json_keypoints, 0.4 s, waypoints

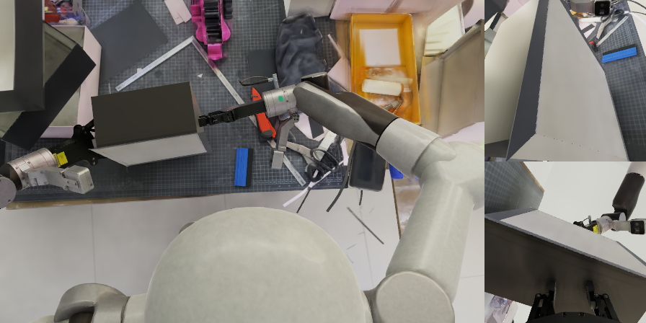R 386 78 169, -21 98 -4, -41 -5 91, 41. L 357 294 165, 50 -64 -59, -81 -11 -57, 0. Camera 126 3 1062, 18 0 -98, -2 -100 0
{"right": {"points": [412.2, -39.4, 173.9, 398.7, 79.2, 141.3, 374.2, 76.2, 196.5]}, "left": {"points": [296.2, 369.7, 235.3, 348.6, 292.4, 159.3, 364.8, 294.6, 170.8]}}

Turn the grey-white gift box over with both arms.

{"right": {"points": [421.9, -33.9, 191.8, 405.2, 82.3, 152.8, 367.6, 77.0, 199.1]}, "left": {"points": [304.4, 362.1, 238.3, 354.2, 281.4, 164.1, 370.4, 283.2, 175.7]}}
